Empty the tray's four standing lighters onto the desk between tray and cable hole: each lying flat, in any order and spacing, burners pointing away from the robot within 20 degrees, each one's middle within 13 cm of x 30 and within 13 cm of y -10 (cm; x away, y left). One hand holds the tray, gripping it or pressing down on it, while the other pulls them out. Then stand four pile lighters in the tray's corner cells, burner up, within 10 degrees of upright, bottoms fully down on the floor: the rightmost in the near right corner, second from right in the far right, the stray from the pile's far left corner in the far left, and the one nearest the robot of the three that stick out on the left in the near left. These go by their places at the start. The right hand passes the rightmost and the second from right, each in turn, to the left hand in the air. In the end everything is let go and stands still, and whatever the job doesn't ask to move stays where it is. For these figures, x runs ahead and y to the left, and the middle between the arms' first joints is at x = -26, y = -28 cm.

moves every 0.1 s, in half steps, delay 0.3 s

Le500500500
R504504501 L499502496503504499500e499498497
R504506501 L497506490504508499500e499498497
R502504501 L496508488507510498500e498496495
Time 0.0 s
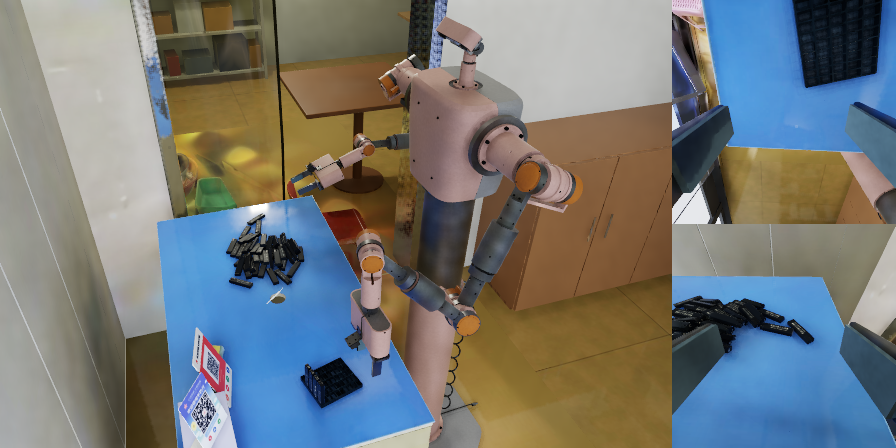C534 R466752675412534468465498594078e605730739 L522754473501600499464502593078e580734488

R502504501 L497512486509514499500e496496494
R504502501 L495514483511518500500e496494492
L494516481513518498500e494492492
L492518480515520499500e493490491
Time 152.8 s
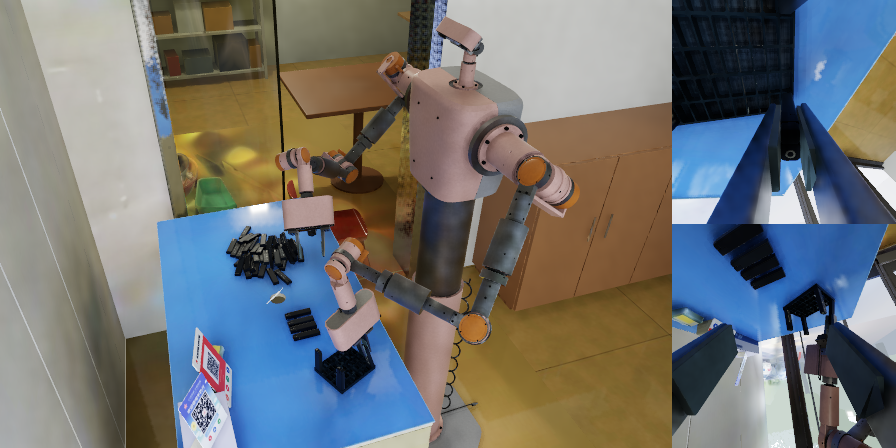C534 R486739554509571430599486498060e513732666 L523771496525597505571478567010e578712459

L506502502498500512490
L504500501498500512490
L504500501497500508490
L504500501497502508490
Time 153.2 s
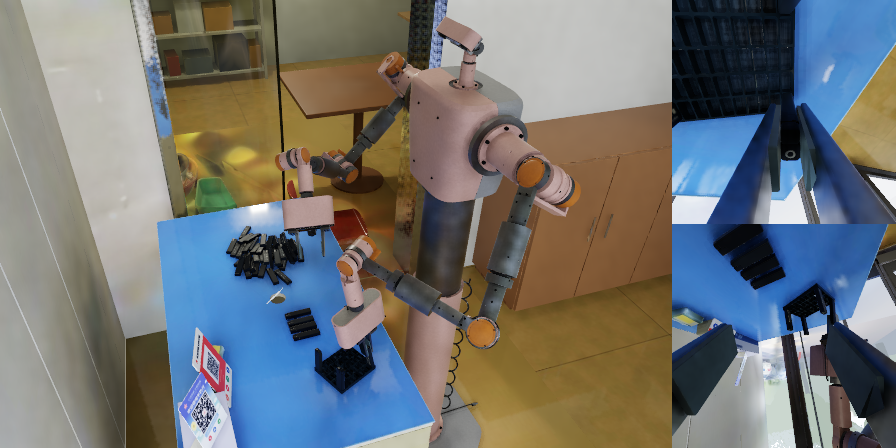C534 R486739554509571430599486498060e513732666 L524771496517599503573486567010e582714457

L504502501499502510490
L506502502498500512490
L506500502498500512490
L506500502498500512490
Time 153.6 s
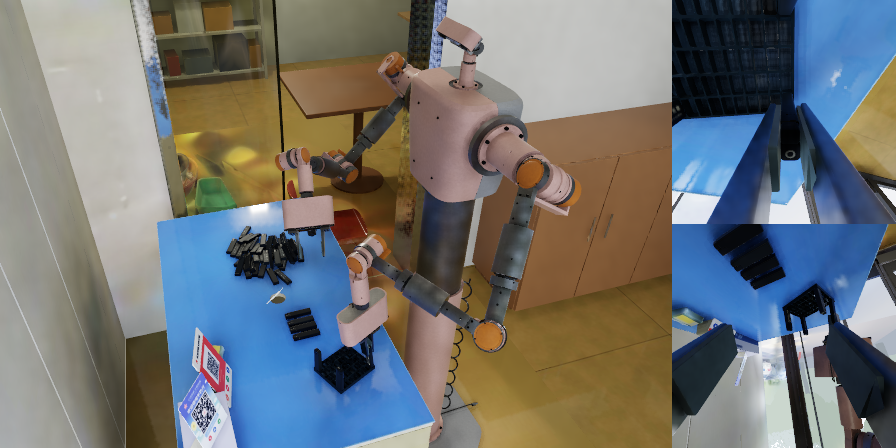C534 R486739554509571430599486498060e513732666 L524771496510599501574492567010e586715456

L504502499499500510491
L504502501
hold
hold
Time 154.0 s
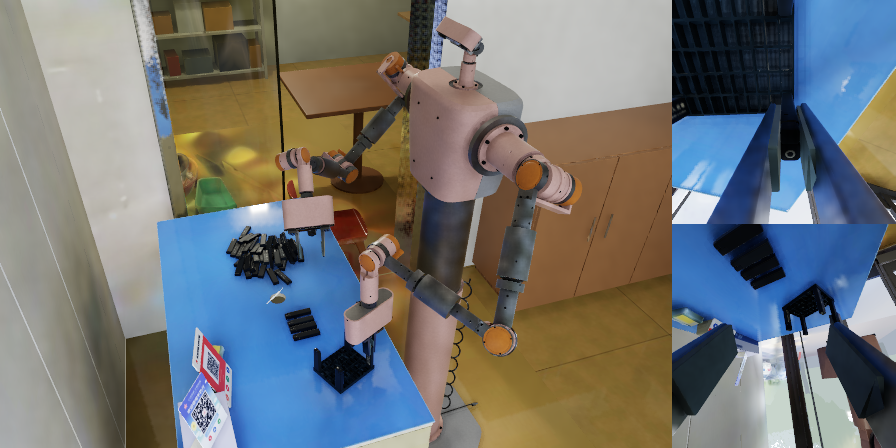C534 R486739554509571430599486498060e513732666 L525771496502600500574499567010e590716454

hold
R498494506498500499519 L493498489
R498488512498500499519 L486496480500504500491
R499490510500500500505 L489498483
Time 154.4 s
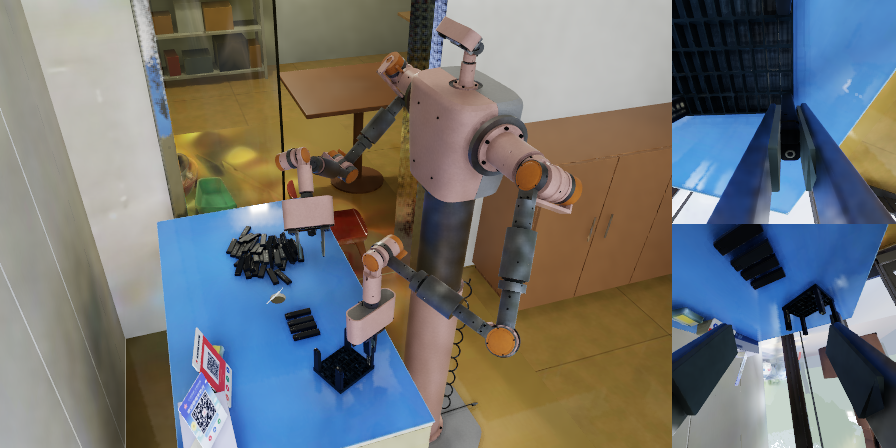C534 R486739554509571430599486498060e513732666 L525771496501600499574499567010e591716454

R499490510 L489498483500502500490
R497486514 L488500479500504500490
R496484516 L486500474500504500491
R496484516 L486502474500504500491
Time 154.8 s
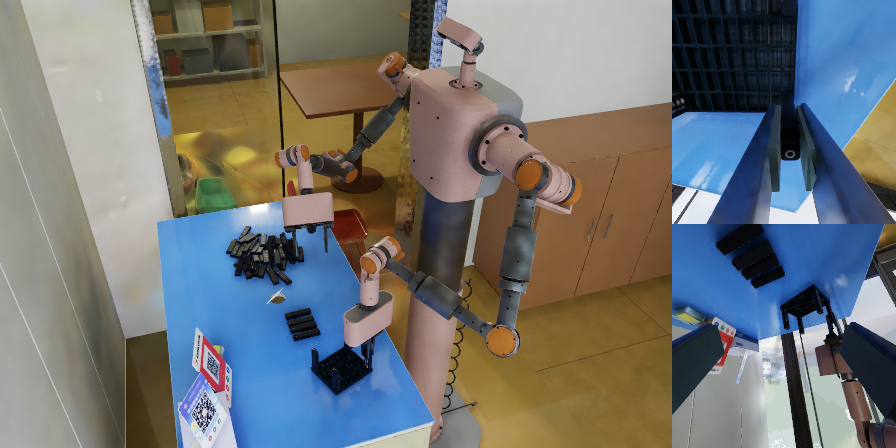C534 R486737556509571430599486499078e512732667 L523771493502600499576499565010e591715453

R496484516 L486502474500504500490
R496484516e503500497 L486500474500504500490
R496484516e506500494 L486500474500504500491
R496484516 L484500473500504500491
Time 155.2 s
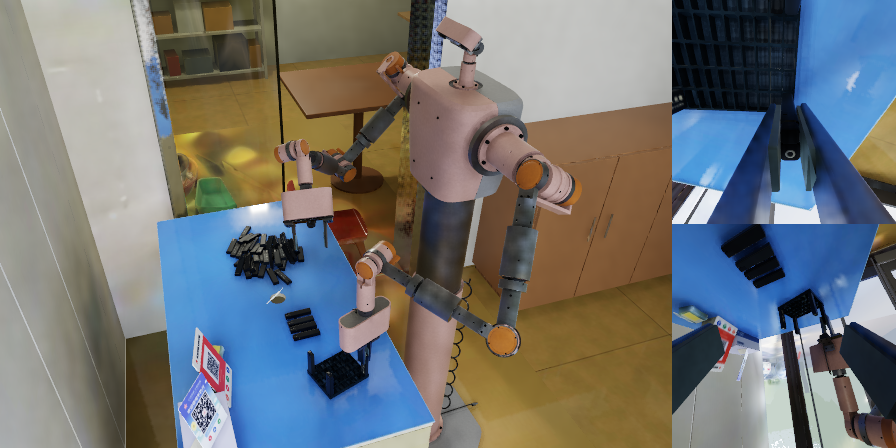C534 R485734560509571430599486499078e512731668 L520771488501600499578499562010e590713451

R499490508 L485500476500504500491
R499496502 L487500476
L494506487498502499491
L501510498
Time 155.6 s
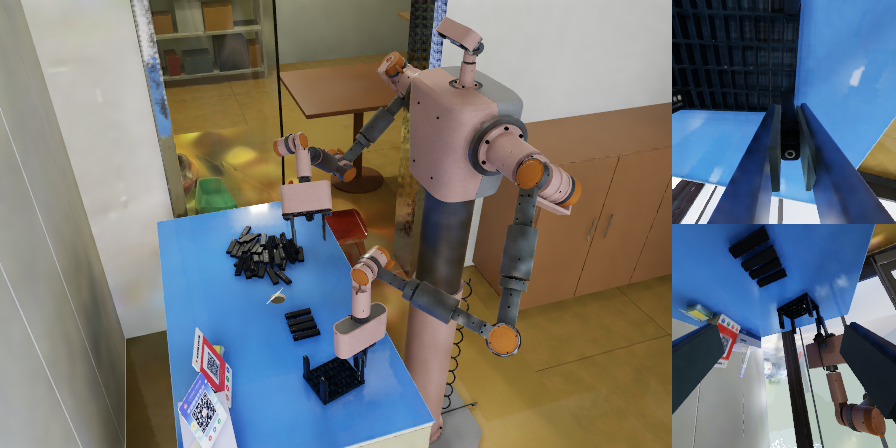C534 R484730562509571430599486498078e511731667 L518772483501600499581499559010e590711450

L501506503500500500520
L502502501500500500520
L502502501500500500511
hold
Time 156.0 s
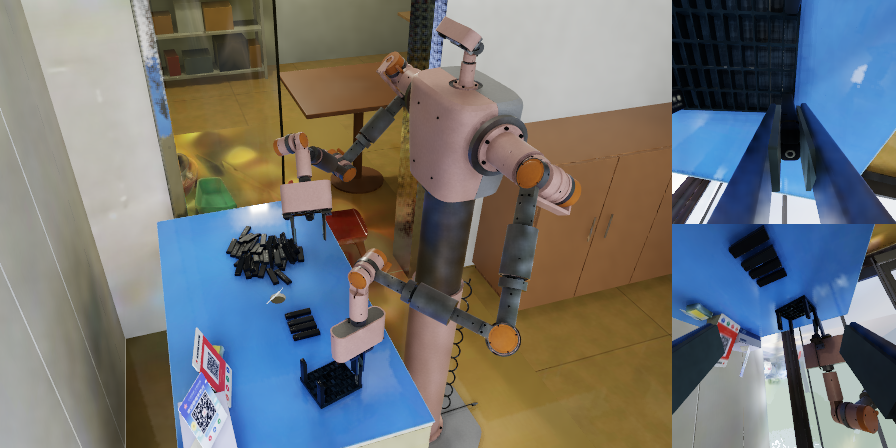C534 R484730562509571430599486498078e511731667 L517772481501600499581500559019e590710450

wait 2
L498490499
L499480497
L497478497
Re509502493 L498478499500500500540
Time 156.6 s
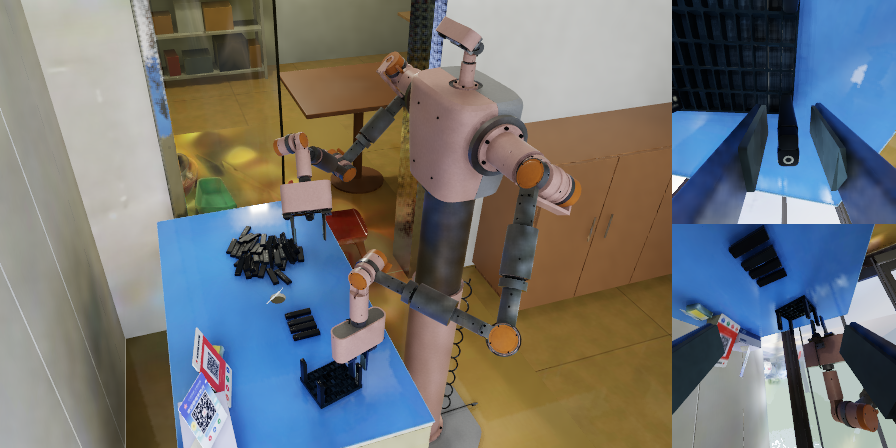C534 R484730562509571430599486498078e511731667 L517772481502600499581499559029e590710450

Re509502493 L500480500500500500540
L499484502502500501529
L498486499502500501509
L498486499
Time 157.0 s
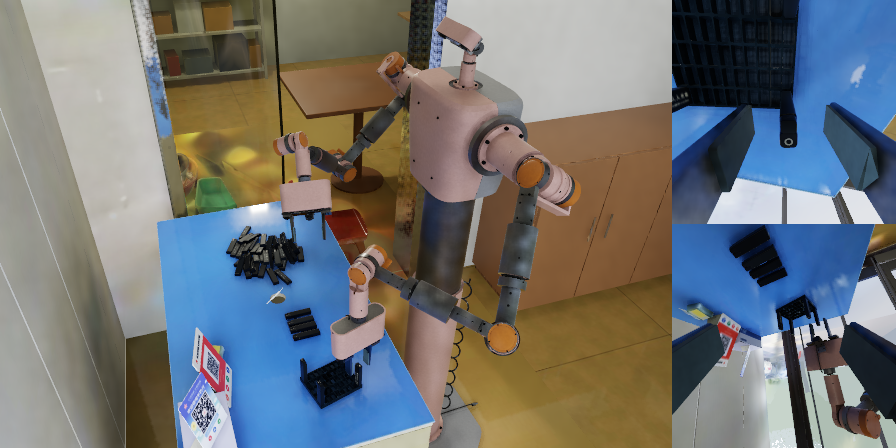C534 R484730563509570430599486498078e512731667 L517768481502600499581499558069e589709449

L500486500
L500488500
L500488500
L500490500
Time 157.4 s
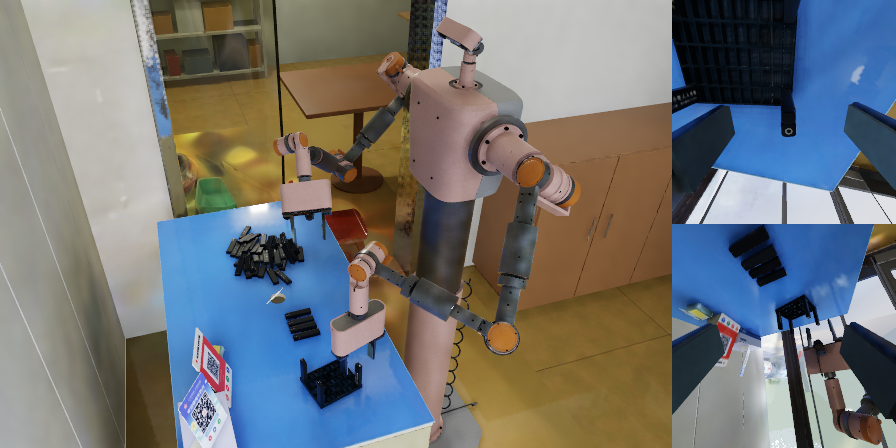C534 R484730563509570430599486498078e512731667 L517765481502600499581499558077e588708449

L500490500
L500492500
L500492500
L500494500
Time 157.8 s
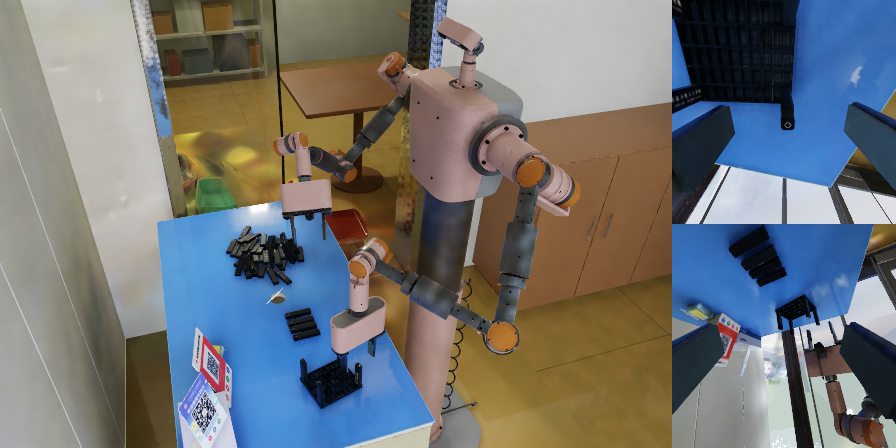C534 R484730563509570430599486498078e512731667 L517763481502600499581499558077e588707448

L499494502
L500494500
L498494499
L500494500
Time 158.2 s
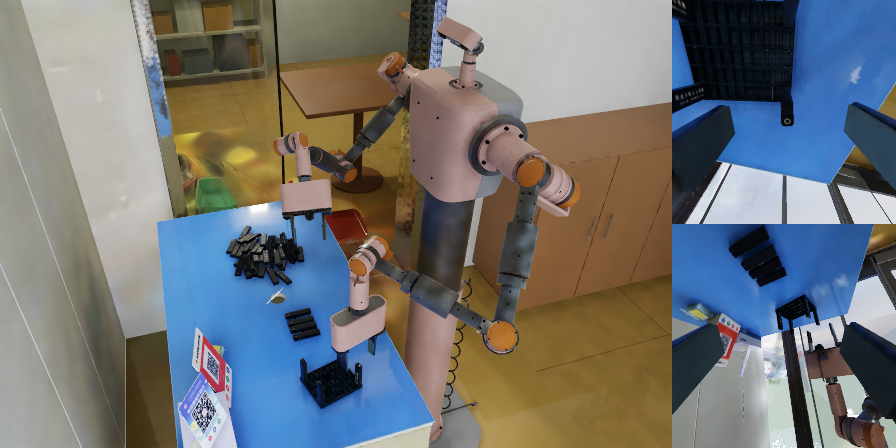C534 R484730563509570430599486498078e512731666 L517762481502600499581499558077e588707448

L500496500
L499496502
L500494500
L500494500
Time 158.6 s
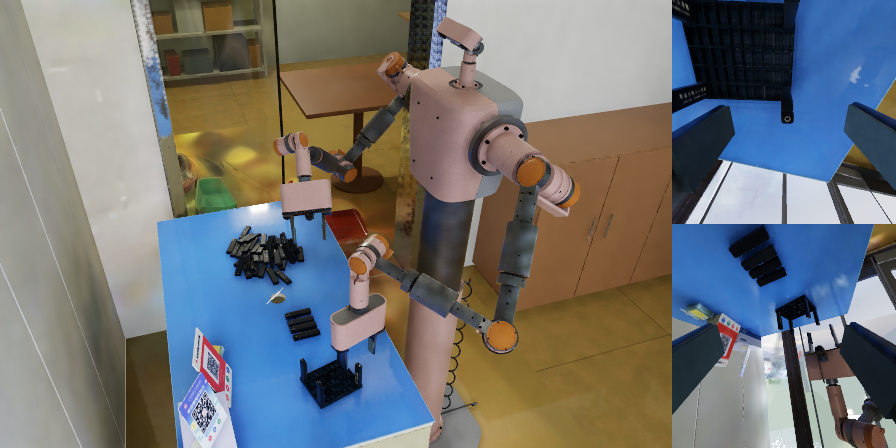C534 R484730563509570430599486498078e512731666 L517761481501600499581499558077e587706448

L500494500
L500494500
L500494500
hold
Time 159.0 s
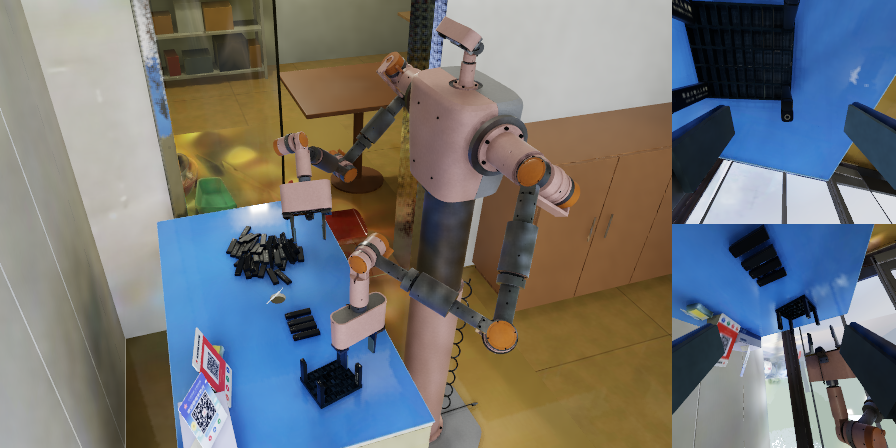C534 R484730563509570430599486498078e512731666 L517760481502600499581499558077e587706448

hold
hold
hold
hold
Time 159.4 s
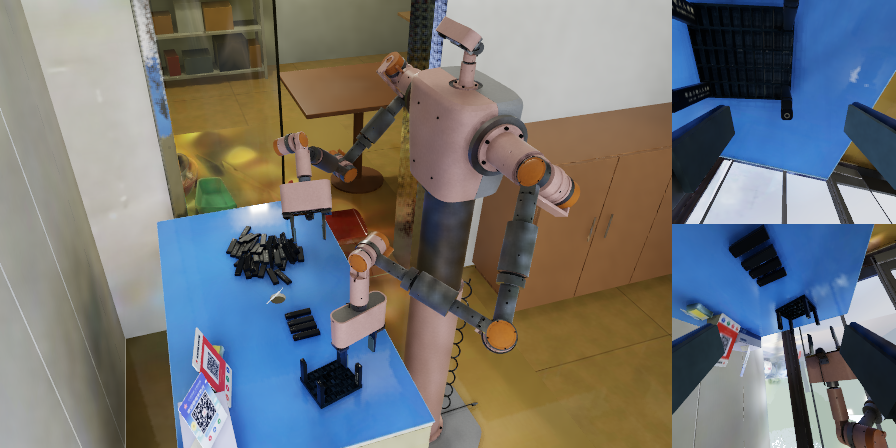C534 R484730563509570430599486498078e512731666 L517759481501600499581499558077e587706448

hold
hold
hold
hold
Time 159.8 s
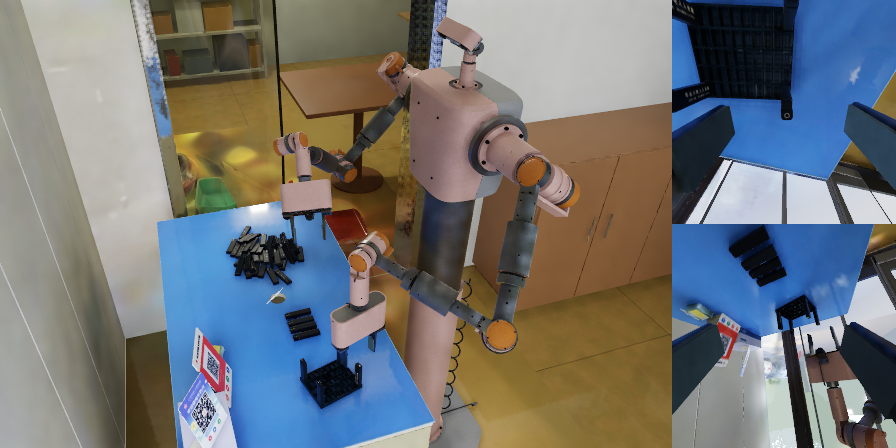C534 R484730563509570430599486498078e512731666 L517759481501600499581499558077e587706448

hold
hold
hold
hold
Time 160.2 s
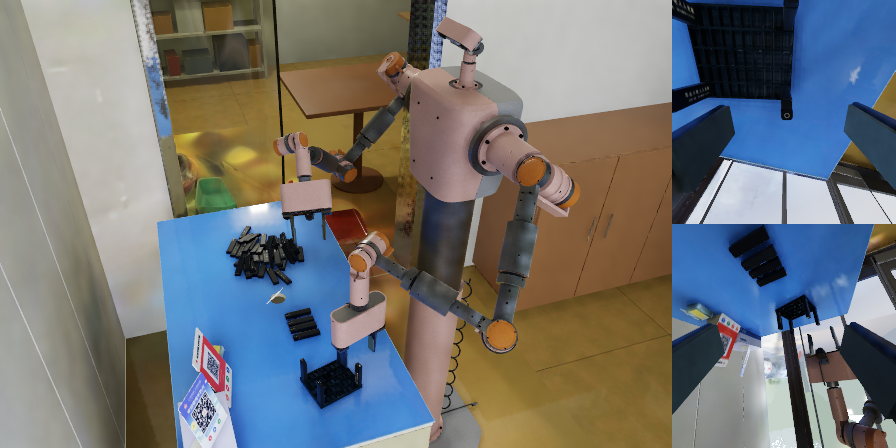C534 R484730563509570430599486498078e512731666 L517759481501600499581499558077e587706448

hold
hold
hold
hold
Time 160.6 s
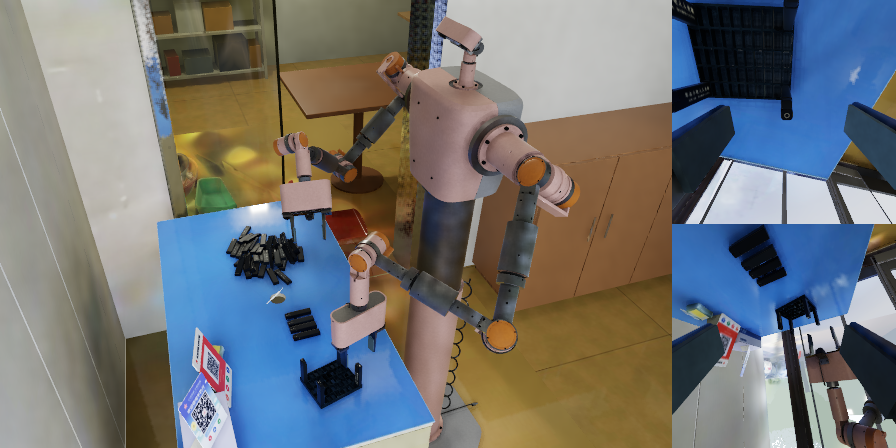C534 R484730563509570430599486498078e512731666 L517759481501600499581499558077e587706448

done
